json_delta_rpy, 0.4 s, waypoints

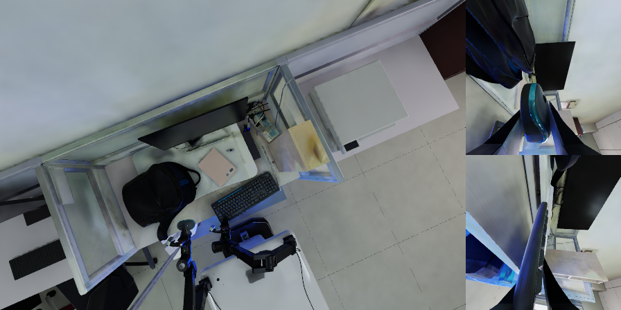R 337 6 66, 92 -36 -13, 14 1 99, 11. L 412 214 220, 94 -34 0, 0 1 100, 36. Camera 565 -160 1339, 8 -4 -100, -43 -90 0

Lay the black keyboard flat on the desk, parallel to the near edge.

{"right": {"position": {"x": 1.8, "y": 6.4, "z": -30.8}, "rotation": {"roll": 3.9, "pitch": 1.3, "yaw": 0.6}, "grip": 0.00}, "left": {"position": {"x": -0.1, "y": -0.3, "z": 0.2}, "rotation": {"roll": 0.0, "pitch": 0.0, "yaw": -0.1}, "grip": 0.17}}
